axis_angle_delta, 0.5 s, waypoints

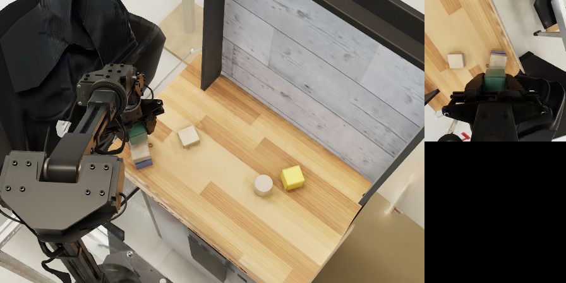R 229 142 85, -1 0 -100, -85 52 1, 29. Camera 11 -162 882, 31 22 -92, 58 -81 0

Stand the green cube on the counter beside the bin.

position: 0.5 -3.8 0.8; rotation: 0.03 -0.08 -1.00 7.7; gripper: 0.0
